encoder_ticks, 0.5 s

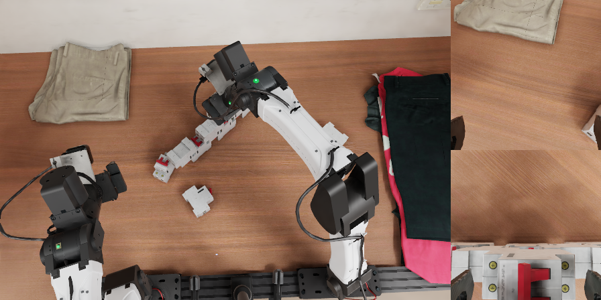R joints 30 120 111 -52 -5 -11, 443 26 173, 38 33 -87, 67 -75 1, 80. L joints 15 45 40 -35 -1 0, 258 322 203, 73 21 -65, 27 -96 0, 91. Camera 28 24 904, 36 0 -93, -4 -100 -1
2390,3413,3312,1455,1987,1926,80,2223,2565,2504,1646,2041,2044,91

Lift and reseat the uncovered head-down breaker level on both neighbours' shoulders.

2426,3284,3278,1461,2014,1964,80,2223,2564,2503,1646,2041,2043,91
